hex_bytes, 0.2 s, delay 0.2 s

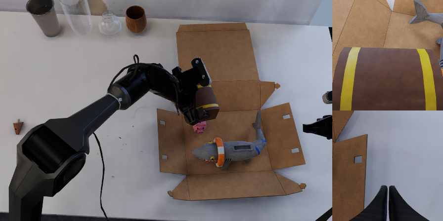R 432 733 325, -2 86 51, 100 -2 6, 1. L 103 725 383, 61 78 14, 25 -2 -97, 86. Camera 857, 2 90 44, 100 -2 0

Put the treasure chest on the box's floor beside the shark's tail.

7FA7FF7FD7F67FF806FD08D88688C079C80E86A47D
